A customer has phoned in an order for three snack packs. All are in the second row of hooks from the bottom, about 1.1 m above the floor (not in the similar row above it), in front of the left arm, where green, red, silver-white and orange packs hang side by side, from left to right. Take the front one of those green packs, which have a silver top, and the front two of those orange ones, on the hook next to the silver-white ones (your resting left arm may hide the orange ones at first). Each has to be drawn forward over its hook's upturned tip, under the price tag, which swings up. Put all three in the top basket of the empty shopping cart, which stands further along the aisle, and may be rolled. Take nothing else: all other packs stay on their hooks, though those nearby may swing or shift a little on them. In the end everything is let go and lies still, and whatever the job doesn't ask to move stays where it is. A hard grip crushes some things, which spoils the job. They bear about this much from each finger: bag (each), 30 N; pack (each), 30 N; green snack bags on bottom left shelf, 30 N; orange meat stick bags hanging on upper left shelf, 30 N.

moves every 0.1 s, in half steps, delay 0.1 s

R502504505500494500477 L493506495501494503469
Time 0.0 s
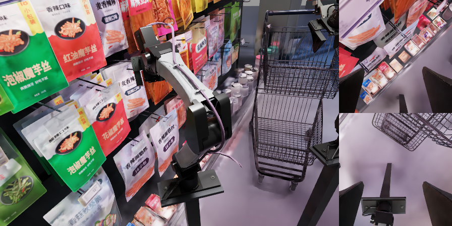C536 R649595469492587549598499518083 L473595436482554582598501521080

R504510511502490501477 L488512488503488503469
R509524526503474503486 L471526472507472509483
R515534537504462506500 L457530457511458514500
R517546551508440508500 L439544439515438520500
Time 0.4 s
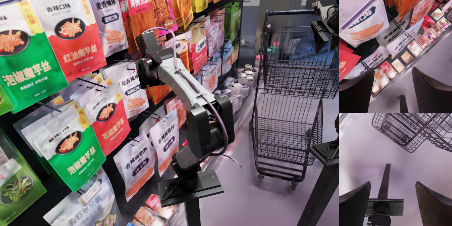C536 R652598472489586549597499524066 L471600433472551581595504530056

R515556561509424510500 L426554429516424522500
R514564567512412512500 L419564421516414522500
R513564571516406513500 L414566417518410523500
R512560573520404513500 L411564413517406525500
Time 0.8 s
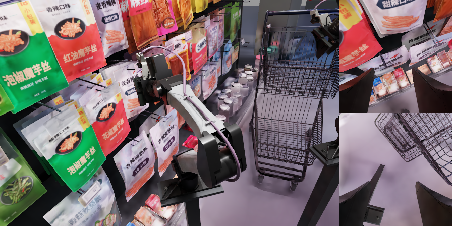C536 R658609481469586541584504555066 L460611423438537570577511562056

R511554575522404514500 L412562407517404525500
R508534571527414514500 L415558404519402526500
R509520569531424514500 L419562400517402525500
R505506554531442509500 L427562398516408524500
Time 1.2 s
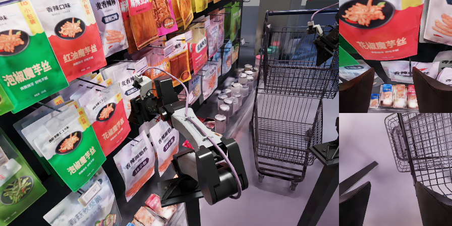C536 R661621490448582524554510583066 L447621413409518538540509591056

R502498545529458508500 L432564401513412521500
R499490528524474506500 L443562405506422516500
R498484521517484505500 L452560414502432512500
R496484514513492506500 L468546429497448507500
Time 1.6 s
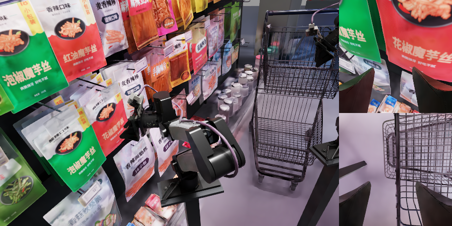C536 R662622494443579522539503592066 L436631401400503497497498600056

R497486512508496506500 L476538444492460503500
R498490510507498505500 L485526459495472502500
R498490510507498505500 L488518467495478502500
R499492508505498504500 L495512476494486499500
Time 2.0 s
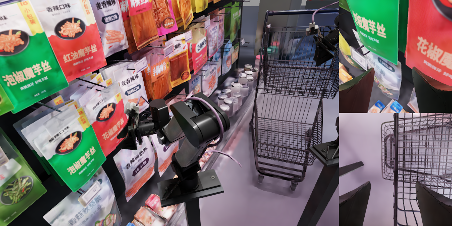C536 R661621495442578523538501592066 L433635395401501483483499599056

R498494506 L498508484494490499500
L501502487496494500500
L500504489496494498500
L500502491496496498500
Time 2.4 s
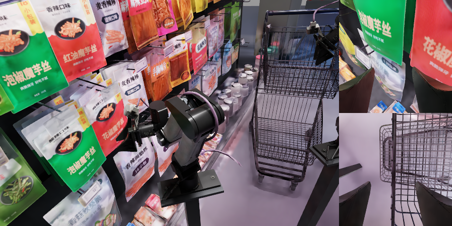C536 R661621496441577524537501593066 L433636394402501481481500598056

L499500493
L500498496
L500498496
hold
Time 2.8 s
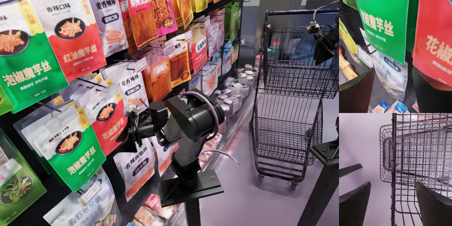C536 R661621496441577523537501593066 L433636394402501480480501598056

hold
hold
hold
hold
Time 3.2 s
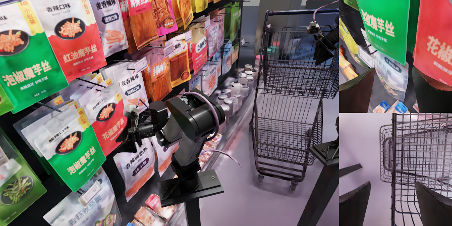C536 R661621496441577523537501593066 L433636393402501480480501598056

hold
R497510503 L492502503500498500500
R491522505 L484504506
R481540505 L467510512500492500500
R473554501496502500500 L452508520500490500500
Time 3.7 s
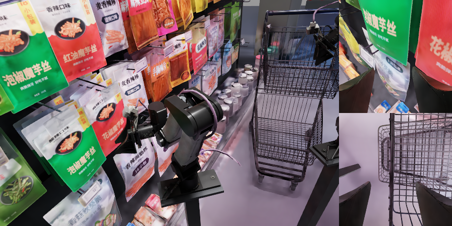C536 R662624497441577525538499593066 L431637392403501476476502597056

R464550497 L441506526502490501500
R459542495497504501500 L439504530503492503500
R462526492 L441504526503492503500
R467516490 L442506523502492501500
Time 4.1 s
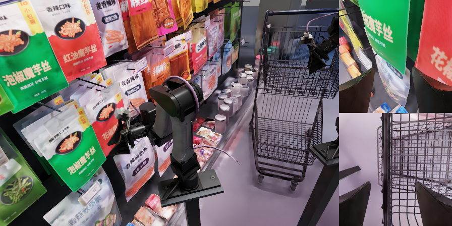C536 R658635499440577523538502592066 L422640394406501467467502594056

R476500490 L450500509502488501500
R481492489 L459496500503484503500
R487486490 L462496488503484503500
R487484490 L460498481504484502500
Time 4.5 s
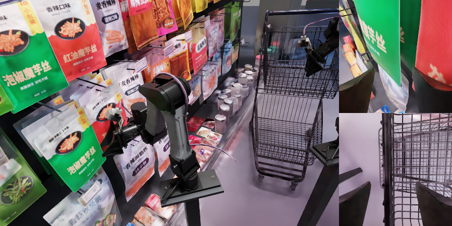C536 R657637499440577523540503592066 L416640393409501459460503591056

R487484490 L457496475504484502500
R487484490 L452496475503486503500
R490486493 L456498481503488503500
R494492498 L459498489503492503500
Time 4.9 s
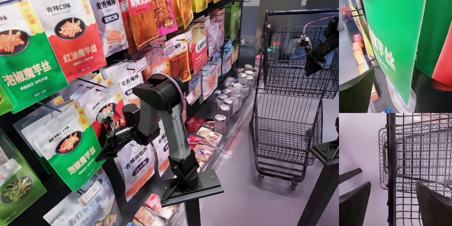C536 R655635498441577524539501592066 L410641386414501449449503586056

R499502497499500497460 L476496500503496503460
R501506498498500499460 L489496506503496503460
R500506500500500500460 L499498508502496501461
R500502500500500500472 L502498512504496502482
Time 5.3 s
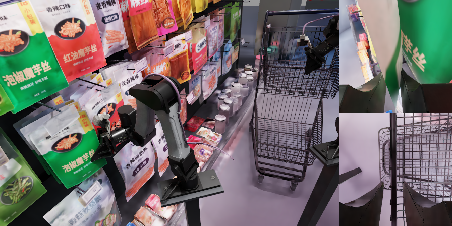C536 R655635498441577524540501592019 L409640384416501446446503584016

R500500500500500500481 L504496511503494503484
R502500505503500499493 L507496509503494503485
R502500505502500501493 L504496511503496503485
R502500505500500500493 L502496512
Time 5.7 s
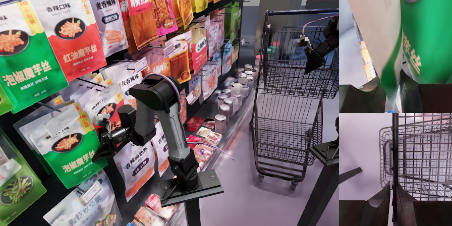C536 R655636497441577524539502592007 L410640383418501443443504582016

R502500505 L501488513
R502500505 L498482514
R502500505 L498476514505500504490
R502500505 L497470516507502505490
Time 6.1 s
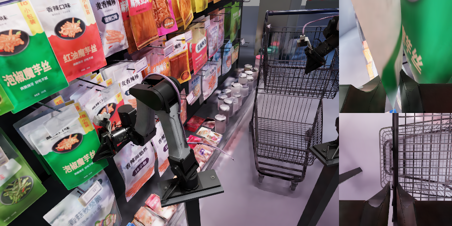C536 R655636497441577524539502592007 L411640382419502441442506581016

R502500505 L494470519508502508490
R502500505 L490470524510504511490
R502500505 L488472523510504511490
R502500505 L488472523510504513490
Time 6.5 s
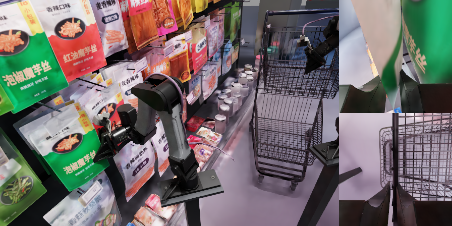C536 R655636497441577524539502592007 L411640382419503441441509580015

R502500505 L488472523510504513490
R502500505 L490474524510504511490
R502500505 L492482518506504507490
R502500505 L495486511505502504490
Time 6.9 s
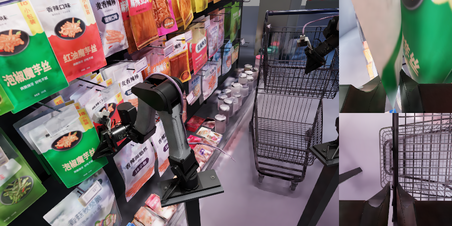C536 R655636497441577524539502592007 L410638384418502442442505581015

R502500505 L498488506505500504490
R502500505 L498492504
R502500505 L499496502
R502500505
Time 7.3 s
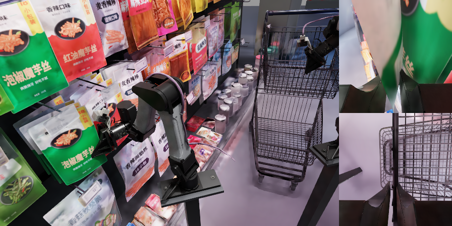C536 R655636497441577524539502592007 L410637385418501442442503582015

R502500505
R497500501 L509500493
R492500499 L518500488
R479500489502504501493 L532502477
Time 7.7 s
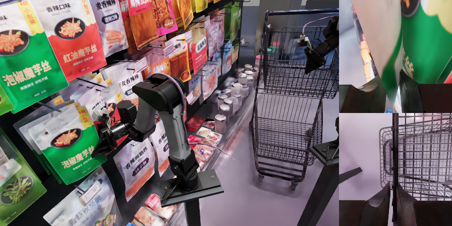C536 R655636497442577525539501592007 L410635385418501443443500582016

R464500478 L545510467
R442500464497506503494 L552510461
R418500447491504505494 L552510461
R391500424488506508494 L552510460
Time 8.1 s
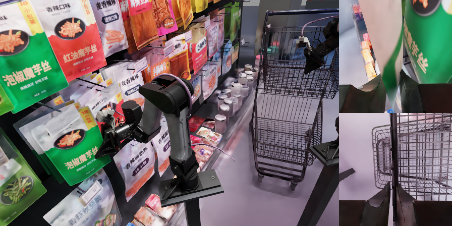C536 R652636497446578532543493590007 L416635381417501444444500583015

R374498408484506511493 L553512458
R361498394484506513493 L561514455495498496490
R356498389484506513493 L566510453494500493490
R354498389485506513493 L568500449494502493490
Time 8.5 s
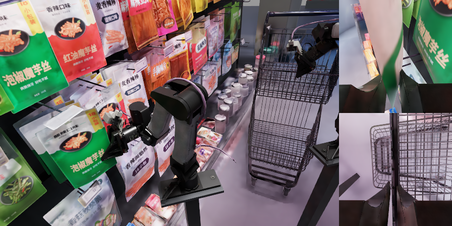C536 R636636486449578535549493587007 L425633375418500443443500582015

R355498391485504513493 L567490451497506497490
R362498396488504512494 L554490460498508499490
R368498401491504511494 L544496469498510499490
R376496405492506509494 L527508483493508495490
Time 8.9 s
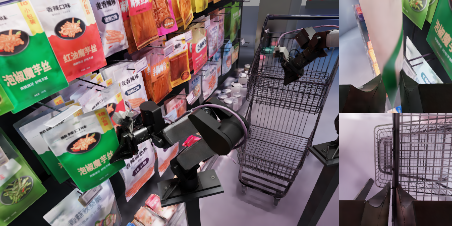C536 R614636472449578536553496585007 L435628368417500445445496583015

R380496404492506508494 L517516490492508492490
R379496402492508508494 L507522499490508489490
R378496399492508508494 L501524503489506491490
R376496394492508508494 L497522507492506492490
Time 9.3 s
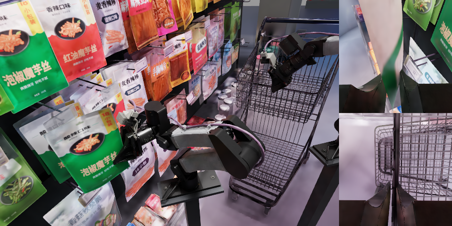C536 R594636457451578539558495581007 L437626366416499446446495584015

R374496388492506508494 L498526506491506492490
R373496386492506508494 L498526506491506492490
R371496390492508508494 L498526506491506492490
R376494398492508508494 L498520504492506492490
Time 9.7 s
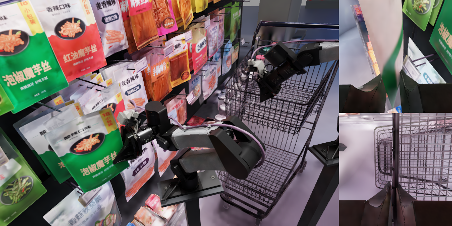C536 R578636441452578541560495580007 L437627366416499446446496584015

R384494406493508506494 L498516504492504492490
R400494419493508506494 L499510502495502496490
R413494429495510507494 L500506500
R430494446496510505494
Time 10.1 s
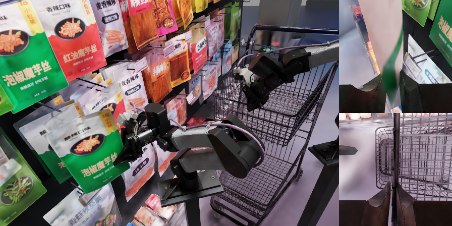C536 R562636428451577541561497579007 L437629366415500448448500585015

R442494457497510503494
R456494470497508503494
R466496479497508503494
R475496487498506504494
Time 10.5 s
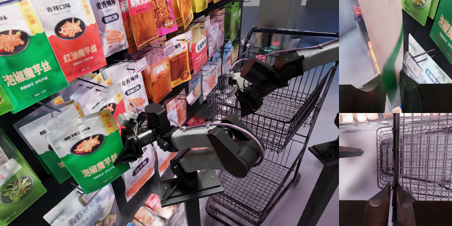C536 R556636422452577541564498577007 L437629366415500448448500585015

R480496491
R480496491
R480496491
R480496491
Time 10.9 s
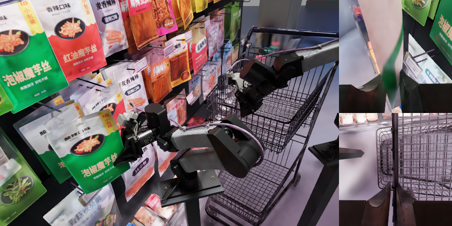C536 R556636422453577543565498576007 L437629366415500448448500585015

R482496492
R482496490
R482496490
R484496491
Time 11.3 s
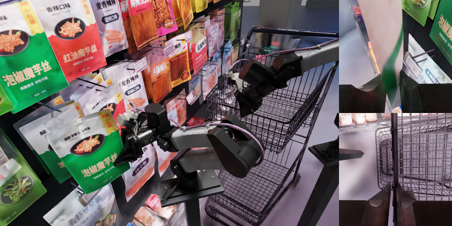C536 R555636422453577543566498575007 L437629366415500448448500585015

R486496492
R488496493
R488496493497498501540 L501498503
R488496493497498501540 L503498503503500499490
R491498496499498502540 L505498504506502496490
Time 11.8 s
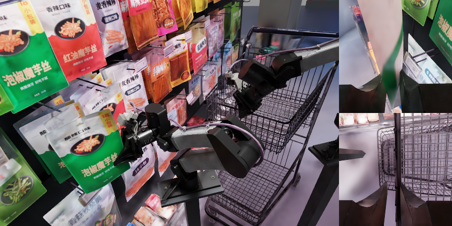C536 R553635420451577541565501576044 L437630367414501449449502586015

R503504508502500496516 L507492505512500497490
R512494507502500496511 L507470514527500503490
R520482504 L506458522538500508490
R535448495 L509458526549498508490
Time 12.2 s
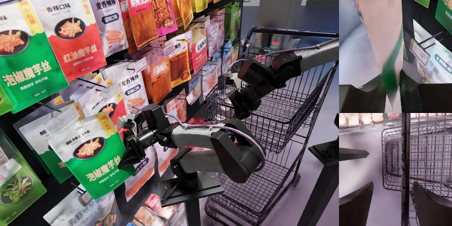C536 R553635420452578540564501576058 L440634367414512451453516587015

R547418488 L509458530555496509490
R560392472505492509500 L516456539567496505490
R569378462507484518500 L519458547574496500490
R591384446508470521500 L530458561588494488490
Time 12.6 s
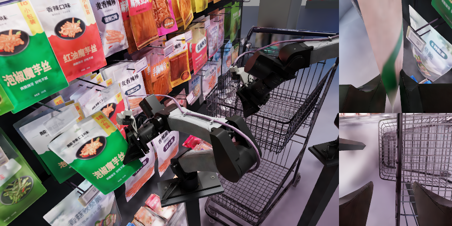C536 R562623414451579538561500579058 L445631370416531456456509590015

R607394435511458520500 L539458571595494478490
R621410426513448516500 L548458584599498469490
R627432424513444510500 L559458591596500461490
R615452432513448506500 L575454598588506453490
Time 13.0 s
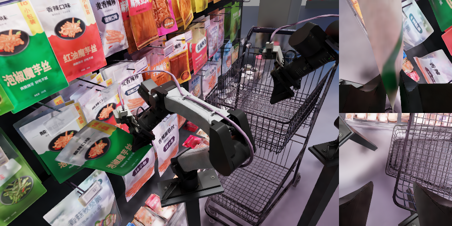C536 R580603401432568526540505591058 L454626381425562477456479587015

R603460438514452504500 L585448605583510449490
R572470459512466503500 L597434614578516451490
R548472480510478507500 L604424617572520450490
R526482500510492507500 L611412611566526454490
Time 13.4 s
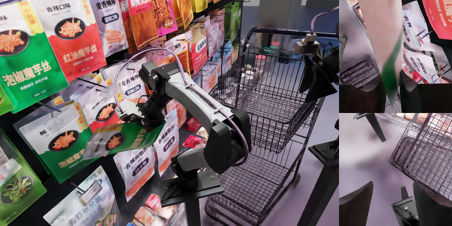C536 R593597390425566510517504599058 L471616399447583517459457581015

R518492510510498502500 L612406603558530458490
R511496516508502501500 L615398591552538461490
R509496515508502501500 L615394583547542466490
R509498515506502501500 L618400575541544470490
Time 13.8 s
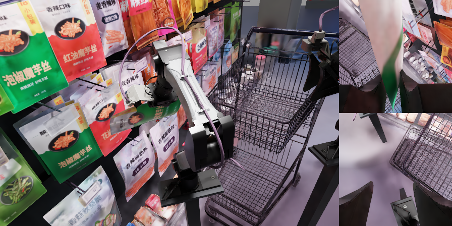C536 R594597390425565510516503599058 L487603413469583546469445578015

R510498513506502501500 L622404575540546474490
R508498512 L626416577536546478490
R505496509 L629428576532544481490
R502498505 L632446573527542483490
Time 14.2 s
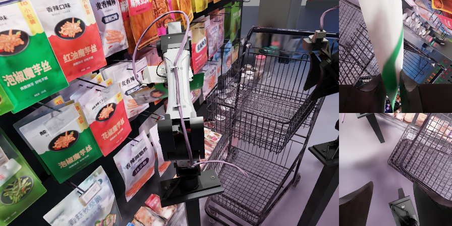C536 R595596391425565512517501599058 L509591427496574567488433573015

L630456572525538487490
L633468566521536492490
L631476559520536494490
L632486553519532497490
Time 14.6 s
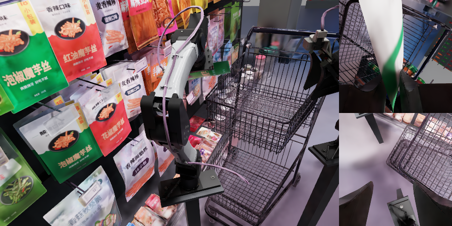C536 R595596392425565513516500599058 L537588442522564574504424565015

L634492547518530499490
L637500536517530501490
L636502533519528502490
L637506527519526502490
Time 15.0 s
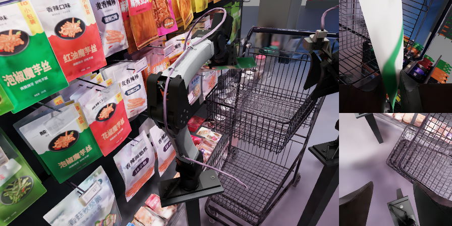C536 R595596392425565513516500599058 L564590448539557572516419556015

L636512524518524504490
L631528529516520503490
L626536535516518503490
L610552543516514503490
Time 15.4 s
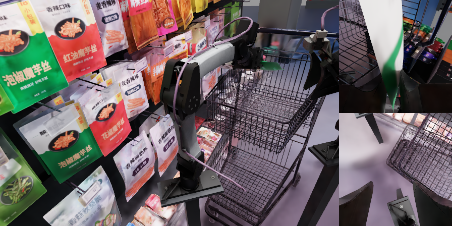C536 R595596392425565513516500599058 L586599452548554569524416549015

L597568549514512502490
L579586554512510503490
L565612552507508505490
L553636549500506509490
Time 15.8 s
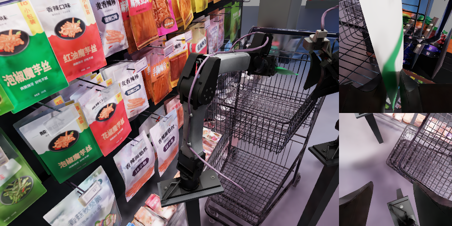C536 R595596392425565513516500599058 L602613461553548570526412541015

L547648547498506510490
L544646550497506507490
L540640552499504506490
L534620547500504504490
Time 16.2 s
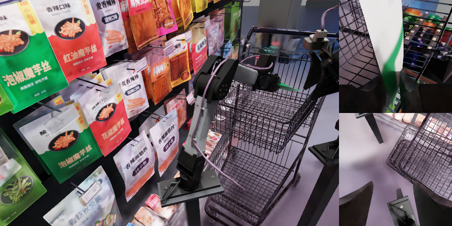C536 R595596392425565513516500599058 L611640468553552567531414541015

L529596548
L525550543503502497490
L520512544507500494490
L513494541508498492490
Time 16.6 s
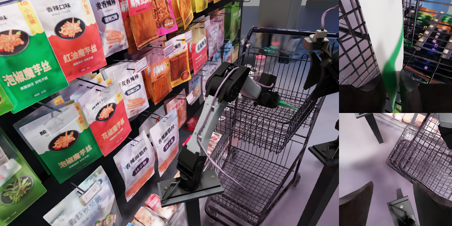C536 R595596392425565513516500599058 L615659470553556564536417543015

L508504536507498494490
L504512532504498495490
L500516530502496494490
L497512527
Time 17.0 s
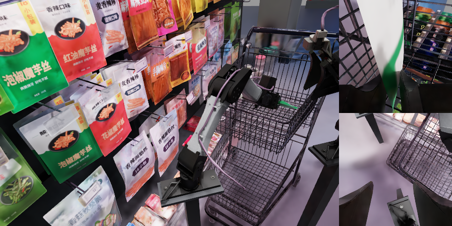C536 R595596392425565512516500599058 L617661472554553565535415540015

L495508526
L492504523
L492504523
L492504523499496497535
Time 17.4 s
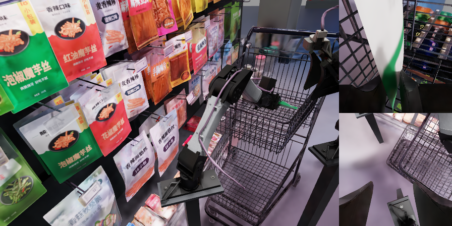C536 R595596392425565512516500599058 L618662472555552566534415539019

L492504523499496497535
L493502521498496499527
L495492515
L500486509
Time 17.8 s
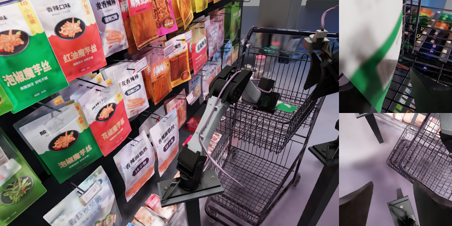C536 R595596392425565512516500599058 L617663475554553566534415541050

L501490503
L500494500
L500496500
L500496500
